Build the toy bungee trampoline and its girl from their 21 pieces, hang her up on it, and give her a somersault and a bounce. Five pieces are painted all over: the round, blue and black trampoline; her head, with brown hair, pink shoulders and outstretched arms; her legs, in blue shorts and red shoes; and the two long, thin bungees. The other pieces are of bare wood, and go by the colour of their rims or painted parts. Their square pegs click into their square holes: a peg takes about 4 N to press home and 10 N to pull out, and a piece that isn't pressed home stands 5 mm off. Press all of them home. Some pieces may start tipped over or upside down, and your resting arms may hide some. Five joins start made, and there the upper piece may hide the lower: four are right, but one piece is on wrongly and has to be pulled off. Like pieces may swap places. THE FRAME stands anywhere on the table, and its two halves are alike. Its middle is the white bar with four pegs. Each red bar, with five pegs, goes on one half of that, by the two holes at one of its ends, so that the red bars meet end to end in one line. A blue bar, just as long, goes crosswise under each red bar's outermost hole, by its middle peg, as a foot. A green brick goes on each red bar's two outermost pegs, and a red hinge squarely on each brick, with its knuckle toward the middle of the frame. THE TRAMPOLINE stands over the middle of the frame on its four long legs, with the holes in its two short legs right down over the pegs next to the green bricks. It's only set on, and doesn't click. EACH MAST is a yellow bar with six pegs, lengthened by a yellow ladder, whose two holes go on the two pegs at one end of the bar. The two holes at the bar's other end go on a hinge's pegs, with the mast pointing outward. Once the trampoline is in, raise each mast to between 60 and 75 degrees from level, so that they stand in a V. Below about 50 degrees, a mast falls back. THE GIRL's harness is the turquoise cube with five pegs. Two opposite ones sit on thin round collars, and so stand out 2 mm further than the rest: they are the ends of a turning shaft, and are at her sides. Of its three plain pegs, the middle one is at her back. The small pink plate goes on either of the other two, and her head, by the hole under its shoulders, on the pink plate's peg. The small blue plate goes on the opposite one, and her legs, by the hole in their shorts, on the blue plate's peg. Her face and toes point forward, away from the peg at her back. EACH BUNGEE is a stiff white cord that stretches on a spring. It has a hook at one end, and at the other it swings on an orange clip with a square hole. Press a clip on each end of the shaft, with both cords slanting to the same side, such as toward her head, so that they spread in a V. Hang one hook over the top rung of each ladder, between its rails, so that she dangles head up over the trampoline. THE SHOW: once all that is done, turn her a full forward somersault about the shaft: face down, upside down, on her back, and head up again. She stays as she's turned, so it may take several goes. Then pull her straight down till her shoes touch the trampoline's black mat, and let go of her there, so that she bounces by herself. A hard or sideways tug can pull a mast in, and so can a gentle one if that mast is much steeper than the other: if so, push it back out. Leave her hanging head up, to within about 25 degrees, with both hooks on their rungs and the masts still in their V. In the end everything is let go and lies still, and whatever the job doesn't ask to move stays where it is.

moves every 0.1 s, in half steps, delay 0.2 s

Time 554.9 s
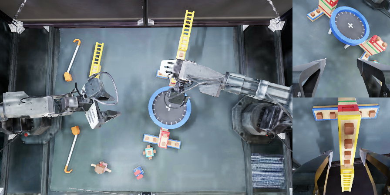C583 R530679300508596527403501523044 L472670265571570507457535583053

R493498500 L461542551491470526506
R493498500 L459540549491468526506
R496500499 L456538550492468524500
L455536549494468525500
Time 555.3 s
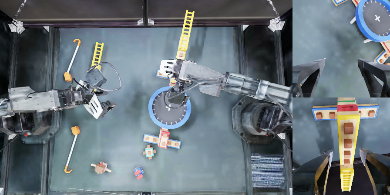C583 R530679300507596527403501523044 L465679273555582513437531571057

L452534549495466524500
L452532549495466524500
L449532547497464525500
L448532548498464523500
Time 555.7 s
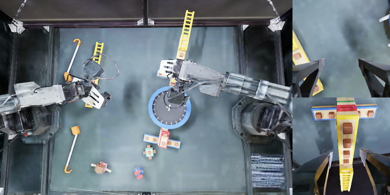C583 R530679300507596527403501523044 L456687280538591518420522556059

L448528544499466522500
L452524542500470520500
L461518533501476516500
L470514528502480511500
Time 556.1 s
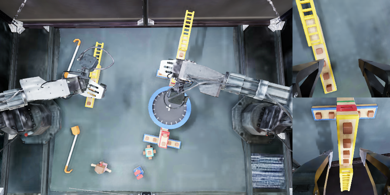C583 R530679300507596527403501522044 L447693287520595523408510537059

L476512522501484508500
L479510519501488506500
L483508517501488506500
L482508514501490506500
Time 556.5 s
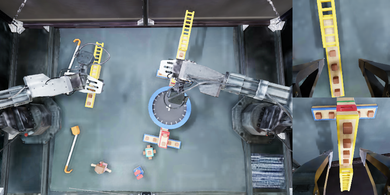C583 R530679300507596527403501522044 L443697291510596524404503527059

L483508513502490504500
L483508513502490504500
L481510513501490506500
L483508510499492504500
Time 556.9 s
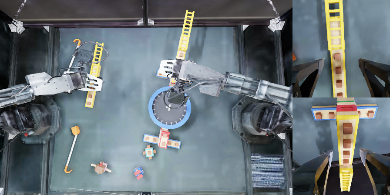C583 R530679300507596527403501522044 L441698293507596525403501523059

L485504507
L489500505
L492500501
L492500501
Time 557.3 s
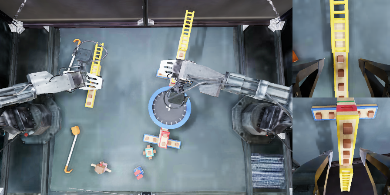C583 R530679300507596527403501522044 L440699294504597526402499520059

L492500501
L492500501
L492500501
L492500501
L493500503
L494500501
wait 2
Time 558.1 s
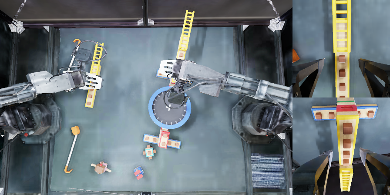C583 R530679300507596527403501522044 L439700294503597525402499519059

hold
hold
hold
hold
hold
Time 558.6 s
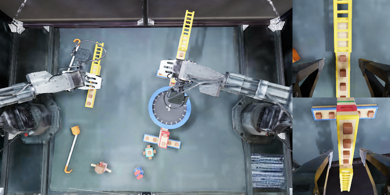C583 R530679300507596527403501522044 L438700294503597525402499519059

hold
L503516507
L505528511
L505534511
L501532508
L501528506
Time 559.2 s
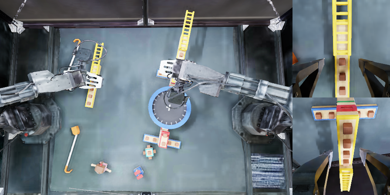C583 R530679300507596527403501522044 L439701295504597526402499519059

L499524504
L499522504
L499522504
L499520504
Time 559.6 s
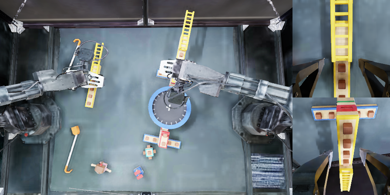C583 R530679300507596527403501522044 L439706297504596526402499519059

L499518502
L500512500
L498508499
L498504499
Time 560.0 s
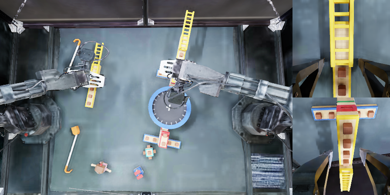C583 R530679300507596527403501522044 L440709298504596526402499519059

L498504499
L498504499
L498504499
L498504499
L498504499
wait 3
L498502499500500500460
L498502499500500500460
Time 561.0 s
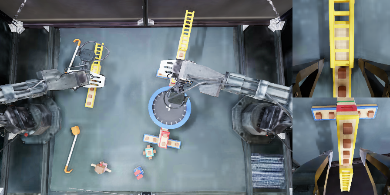C583 R530679300507596527403501522044 L439710298504597526402499519059

L498500499500500500460
L498500499500500500470
L498500499500500500470
L498500499500500500470
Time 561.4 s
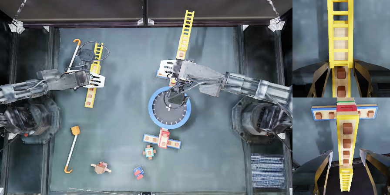C583 R530679300507596527403501522044 L439710298504597526402499519031

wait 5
R530474482 L523470509502504501490
R560448465 L546440519502506501490
R577450452 L572438527501510498490
R578468450 L584450527502512497490
R577484452 L586464525502512497490
